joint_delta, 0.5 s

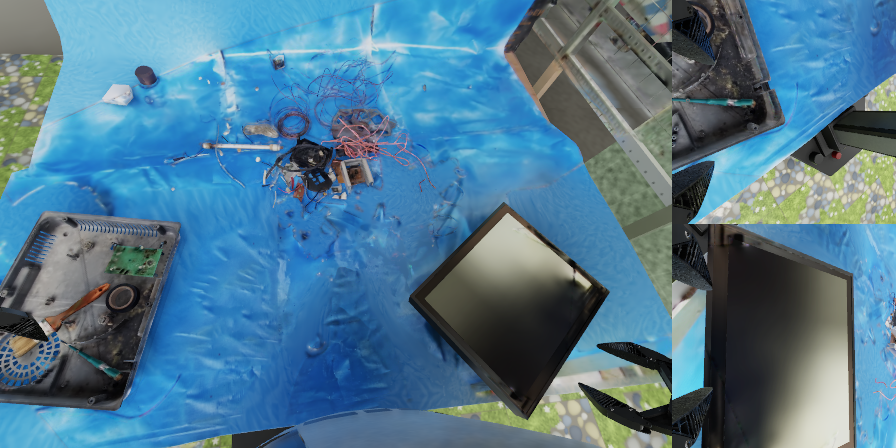R joints 42 -11 -60 -90 2 -15 88, 79 -500 104, 51 44 -74, 62 -78 -3, 92. L joints 51 79 19 -72 4 -59 -69, 158 480 137, -26 -45 -85, -87 49 0, 92. Camera 148 42 679, 40 -12 -91, -9 -99 9

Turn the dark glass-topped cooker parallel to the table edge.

R517517486549475430489500 L500500500500500500500499
